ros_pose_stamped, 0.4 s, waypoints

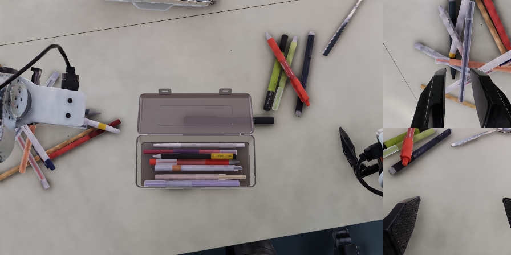R 275 -320 35, 89 13 -44, 22 -97 15, 82. L 362 183 90, 16 -4 -99, -95 25 -17, 24. Camera 142 -15 844, 20 -3 -98, -15 -99 0
right_pose: {position: {x: 0.2753, y: -0.3199, z: 0.0348}, orientation: {x: 0.839, y: 0.132, z: 0.528, w: 0.004}}
right_gripper: {position: 0.0819}
left_pose: {position: {x: 0.3619, y: 0.1833, z: 0.0896}, orientation: {x: -0.607, y: 0.790, z: -0.068, w: 0.051}}
left_gripper: {position: 0.0239}

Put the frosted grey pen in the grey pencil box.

right_gripper: {position: 0.0820}
left_pose: {position: {x: 0.3619, y: 0.1918, z: 0.0349}, orientation: {x: -0.611, y: 0.788, z: -0.066, w: 0.052}}
left_gripper: {position: 0.0242}
